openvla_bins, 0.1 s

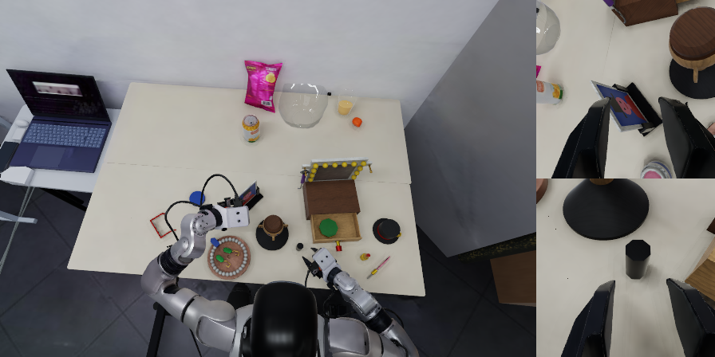R 134 248 929, -56 -34 75, 75 -61 28, 37. L -72 85 817, 60 -13 79, 12 99 7, 34. Camera 1001, 1 -40 -92

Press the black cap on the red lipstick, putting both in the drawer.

128 128 128 128 128 128 113 119 129 129 123 131 115 111
